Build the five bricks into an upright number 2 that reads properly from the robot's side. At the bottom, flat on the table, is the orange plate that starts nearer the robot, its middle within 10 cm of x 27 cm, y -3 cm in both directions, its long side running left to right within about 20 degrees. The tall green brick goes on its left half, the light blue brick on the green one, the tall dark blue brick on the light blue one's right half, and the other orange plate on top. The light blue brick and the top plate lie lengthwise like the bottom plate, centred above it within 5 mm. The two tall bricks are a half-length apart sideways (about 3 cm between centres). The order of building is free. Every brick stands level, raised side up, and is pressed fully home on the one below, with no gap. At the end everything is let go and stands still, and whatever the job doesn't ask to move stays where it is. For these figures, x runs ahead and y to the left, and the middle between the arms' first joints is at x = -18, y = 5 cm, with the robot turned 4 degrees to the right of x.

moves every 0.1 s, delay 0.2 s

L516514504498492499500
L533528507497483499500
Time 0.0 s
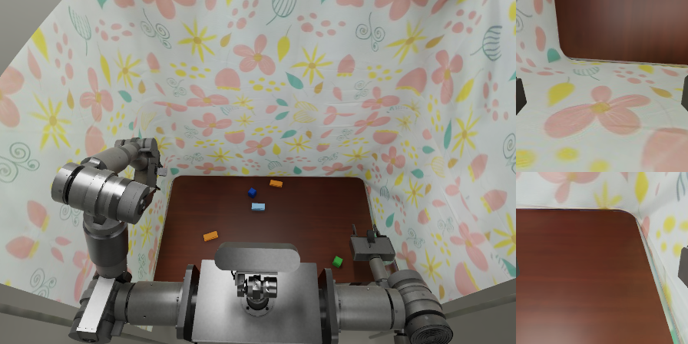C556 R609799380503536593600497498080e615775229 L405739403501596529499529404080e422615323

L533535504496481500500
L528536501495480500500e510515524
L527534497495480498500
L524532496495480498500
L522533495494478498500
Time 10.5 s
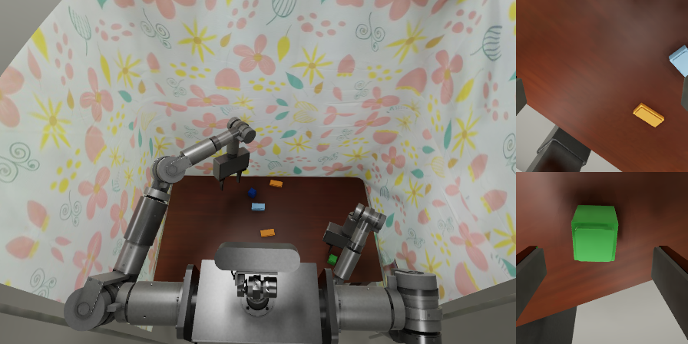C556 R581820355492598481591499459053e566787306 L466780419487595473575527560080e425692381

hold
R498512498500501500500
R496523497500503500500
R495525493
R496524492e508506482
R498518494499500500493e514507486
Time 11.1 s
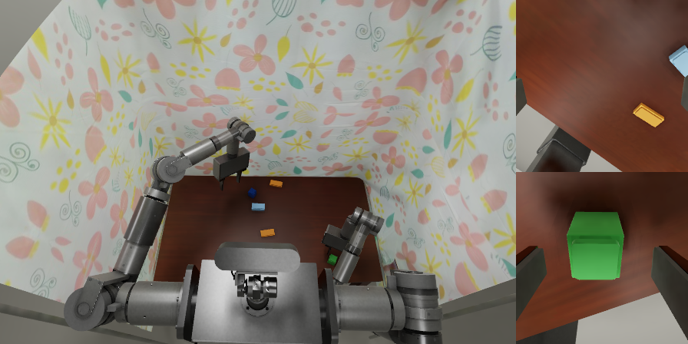C556 R580827355492598482590500457053e566787302 L466780419487595473575527560080e425692381

R501512496499500499493
R501505498500500500460
R500501499500500500460
R500500499500500500470
R499500499500500500470
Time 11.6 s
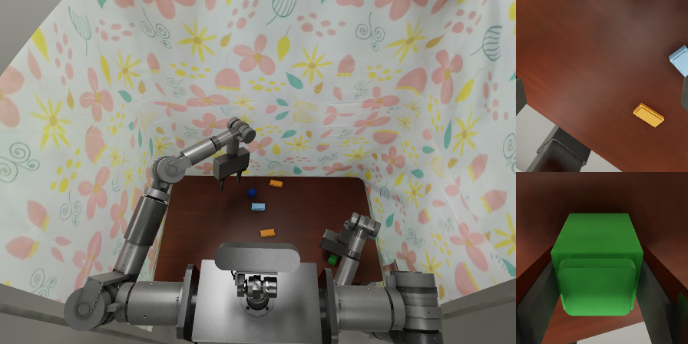C556 R579832353491598482590500456031e567789297 L466780419487595473575527560080e425692381

R500500500500500500470
R496488502500497500490
R491477504500495500490
R473477515500482500490e506499522
R457480523501468500490e504496529
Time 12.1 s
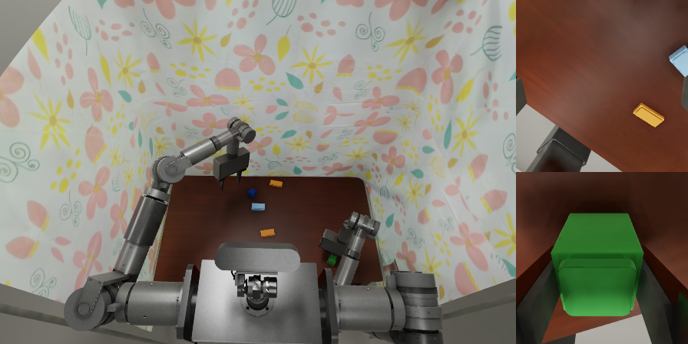C556 R577828353492598481591500460031e567788300 L466780419487595473575527560080e425692381

R456487525501462499490
R456492524501461500490
R457493522501460500490
R460495520501460499490
R461496520500460499490e500490529
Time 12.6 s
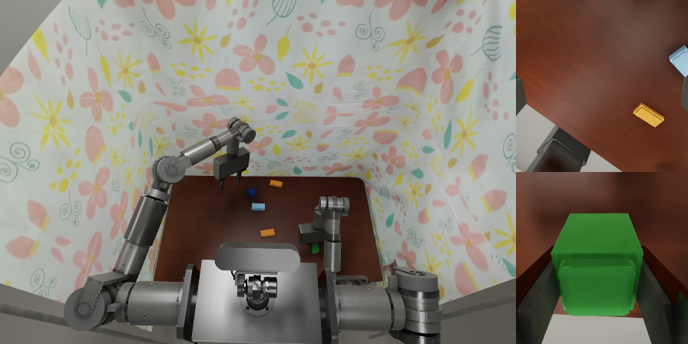C556 R555822365506598480596500527031e567785313 L466780419487595473575527560080e425692381

R462496520500460500490e501488531
R463496522501460499490
R461497521501461499490
R458497521501461500490
R457498521500460500490e490479527
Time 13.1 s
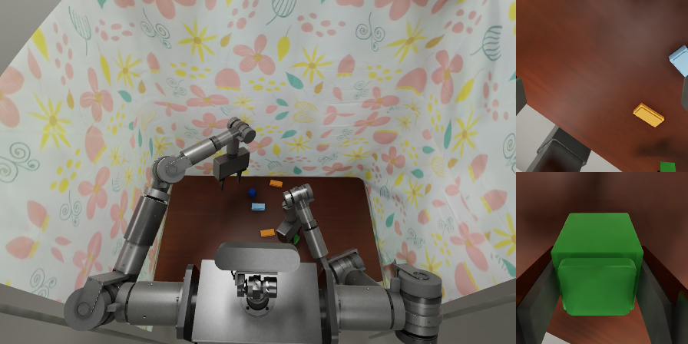C556 R534821376518598490549500587031e564778327 L466780419487595473575527560080e425692381

R453499523501463500490e487475529
R452500527501466499490
R464505519500478499490
R475508511501489500490
R486509502500495500490
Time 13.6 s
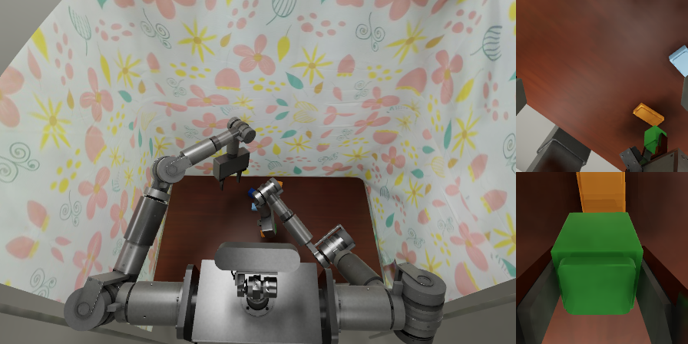C556 R510822388520598503488499599031e557768338 L466780419487595473575527560080e425692381

R493508495e500498503
R496507495e503500503
R498505498
R499502499
hold
